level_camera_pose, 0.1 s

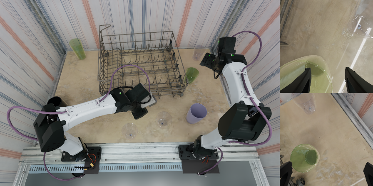R 387 625 523, 24 78 57, 87 9 -49, 91. L 8 724 308, 37 91 20, 46 1 -89, 43. Camera 845, -1 87 49, 100 1 0
R597656381524578557587509451091 L502681327537591520546501411043

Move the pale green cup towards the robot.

L500684326534592520547502412042
